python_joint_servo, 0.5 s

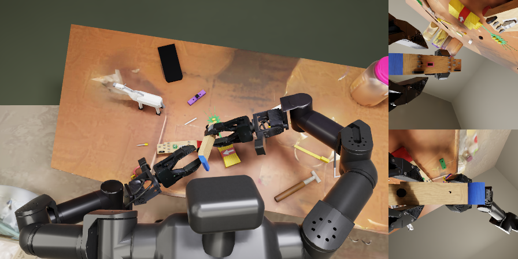R joints -73 -44 105 -73 6 -58 5, 369 -12 180, -12 93 -34, 48 36 80, 46. L joints -13 68 -69 -118 157 16 -30, 302 36 196, 53 -85 5, 49 35 80, 60. Camera 13 58 1315, 32 -1 -95, -1 -100 1
right.servo_j([-1.272, -0.773, 1.828, -1.276, 0.107, -1.018, 0.094])
right.gripper.move(0.046)
left.servo_j([-0.235, 1.179, -1.197, -2.061, 2.734, 0.283, -0.529])
left.gripper.move(0.060)

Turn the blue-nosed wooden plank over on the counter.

right.gripper.move(0.000)
left.servo_j([-0.250, 1.137, -1.192, -2.061, 2.747, 0.251, -0.498])
left.gripper.move(0.064)
